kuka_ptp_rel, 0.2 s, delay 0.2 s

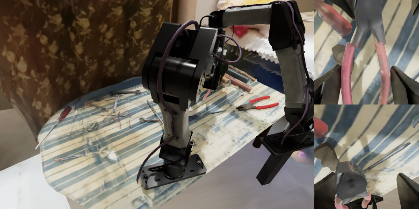R joints 21 122 108 -85 -2 61, 322 -69 101, -16 -1 -99, -64 -76 11, 65. L joints -40 73 39 -1 1 0, 274 -3 110, 62 -53 -58, -65 -76 0, 53. Camera -286 367 523, 75 -22 -63, -28 -96 0

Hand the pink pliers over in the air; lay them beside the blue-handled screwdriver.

R: PTP_REL {A1 0.00, A2 -0.14, A3 -0.03, A4 0.16, A5 0.01, A6 -0.05}
R: GRIP(24.9)
L: GRIP(12.4)
